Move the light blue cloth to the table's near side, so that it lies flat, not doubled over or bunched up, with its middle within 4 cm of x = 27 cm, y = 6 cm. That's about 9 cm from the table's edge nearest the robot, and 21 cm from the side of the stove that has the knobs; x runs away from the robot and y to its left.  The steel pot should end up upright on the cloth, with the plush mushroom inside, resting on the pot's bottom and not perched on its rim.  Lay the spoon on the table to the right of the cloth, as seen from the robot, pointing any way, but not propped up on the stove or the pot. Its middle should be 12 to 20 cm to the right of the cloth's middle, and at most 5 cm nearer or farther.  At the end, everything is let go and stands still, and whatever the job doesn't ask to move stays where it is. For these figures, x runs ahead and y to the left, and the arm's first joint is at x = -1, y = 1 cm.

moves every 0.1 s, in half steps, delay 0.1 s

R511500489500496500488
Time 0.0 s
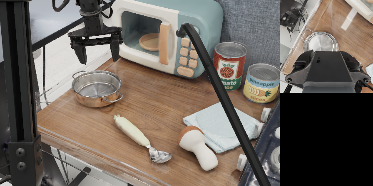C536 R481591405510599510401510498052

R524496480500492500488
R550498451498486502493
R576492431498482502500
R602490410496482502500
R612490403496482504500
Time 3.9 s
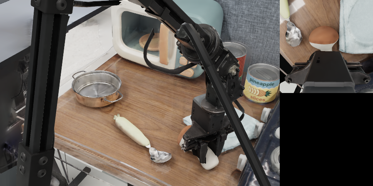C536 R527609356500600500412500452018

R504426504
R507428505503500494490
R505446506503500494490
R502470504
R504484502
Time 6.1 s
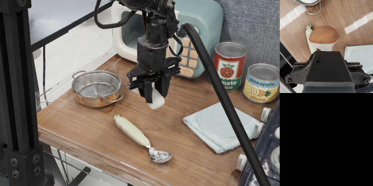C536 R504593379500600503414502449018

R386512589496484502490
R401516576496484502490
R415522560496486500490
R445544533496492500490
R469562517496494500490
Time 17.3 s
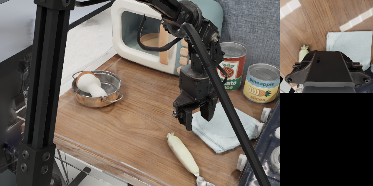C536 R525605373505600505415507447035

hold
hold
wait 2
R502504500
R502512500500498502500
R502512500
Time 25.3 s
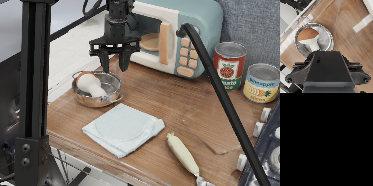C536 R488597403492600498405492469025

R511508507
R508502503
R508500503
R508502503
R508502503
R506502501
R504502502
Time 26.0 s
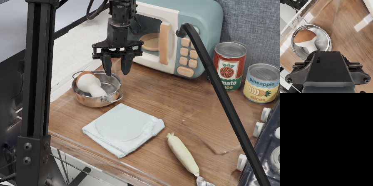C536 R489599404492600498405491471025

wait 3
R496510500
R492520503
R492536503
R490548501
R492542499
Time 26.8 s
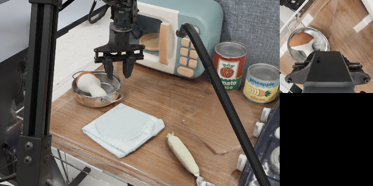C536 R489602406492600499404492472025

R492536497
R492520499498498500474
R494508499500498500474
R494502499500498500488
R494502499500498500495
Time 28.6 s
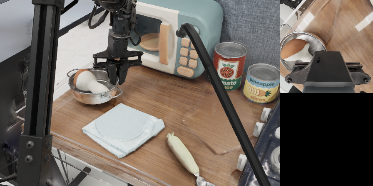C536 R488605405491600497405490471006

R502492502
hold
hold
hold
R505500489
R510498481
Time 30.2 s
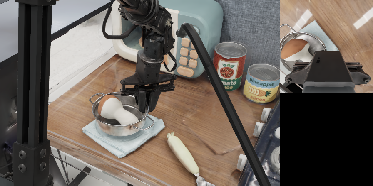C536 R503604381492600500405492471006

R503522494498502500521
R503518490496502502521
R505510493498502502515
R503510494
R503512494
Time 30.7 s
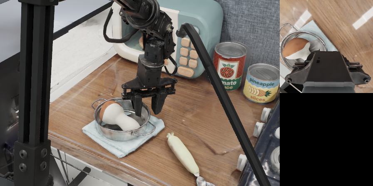C536 R503605381492600500405493471025

R503512494
R504508496
R502506496
hold
hold
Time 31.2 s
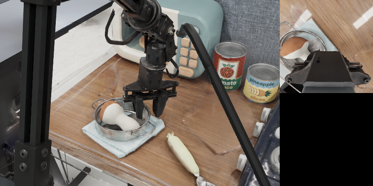C536 R504606380492600499404492472025

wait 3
R500490504
R503478508
R503452506
R502426504
R505410506502500498526
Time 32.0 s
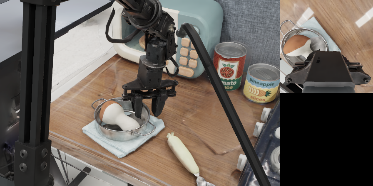C536 R503604379490599496405489471025

R505404508504500496526
R505430506504500496514
R504454502
R502474500
R502486500
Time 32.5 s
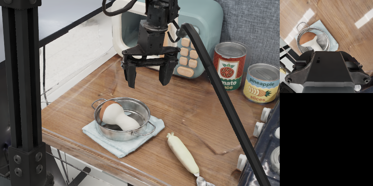C536 R503589381490599497405489470050

R502488500
R502488500
R502490500
R502490500
R500492500
R500496500
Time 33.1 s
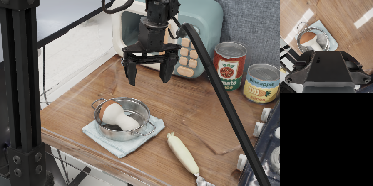C536 R504588381490600498405490470050

hold
hold
hold
hold
hold
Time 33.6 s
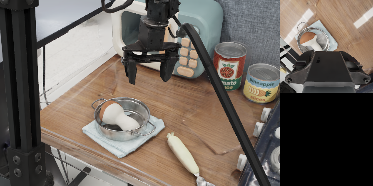C536 R504587381491600498405491470050

hold
hold
hold
hold
hold
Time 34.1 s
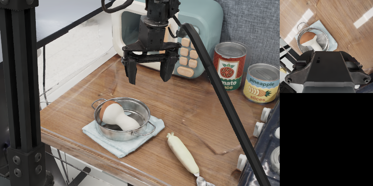C536 R504587381491600498405491470050

hold
hold
hold
hold
hold
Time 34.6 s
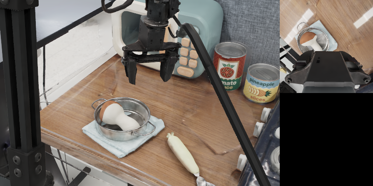C536 R504587381491600498405491470050

done
